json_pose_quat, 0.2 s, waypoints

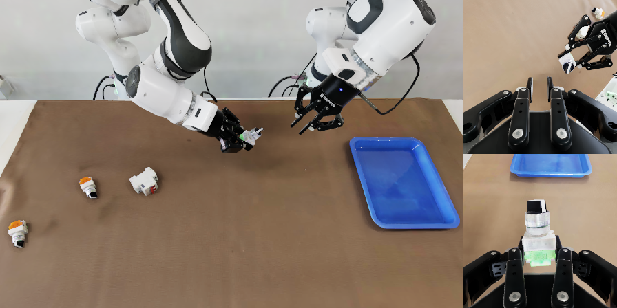R 510 39 203, -4 75 -66, 100 4 -2, 38. L 536 163 292, 7 -51 -86, -56 -73 39, 24. Camera 1052 -30 880, -59 3 -80, 3 100 2
{"right": {"position": [0.510, 0.039, 0.203], "rotation": [0.305, -0.634, -0.653, -0.280], "gripper": 0.038}, "left": {"position": [0.536, 0.163, 0.292], "rotation": [0.244, 0.924, -0.272, 0.111], "gripper": 0.024}}

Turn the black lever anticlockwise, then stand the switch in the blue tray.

{"right": {"position": [0.528, 0.060, 0.192], "rotation": [0.326, -0.617, -0.650, -0.301], "gripper": 0.000}, "left": {"position": [0.531, 0.146, 0.285], "rotation": [0.273, 0.904, -0.304, 0.128]}}
